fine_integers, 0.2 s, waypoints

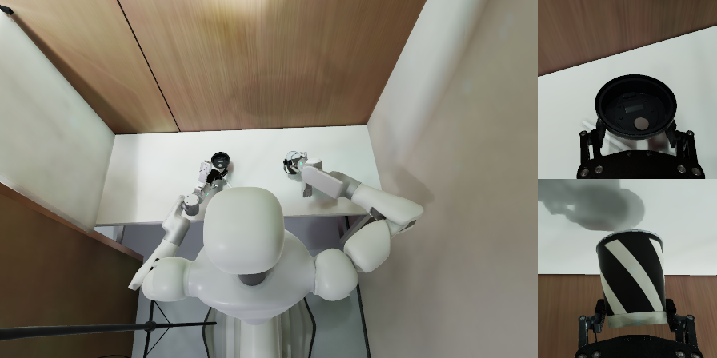R 537 -166 146, 64 21 -74, -25 97 6, 68. L 551 188 71, 90 -32 -29, -36 -93 -7, 68. Camera -113 -45 1230, 45 0 -89, -1 -100 0
53737,-16628,14605,-2736,23951,1849,6754,55086,18767,7142,23467,-5023,17687,6760

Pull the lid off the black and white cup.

52772,-19561,12504,-2171,24073,1747,6438,54378,20629,6833,24255,-3726,17609,2850
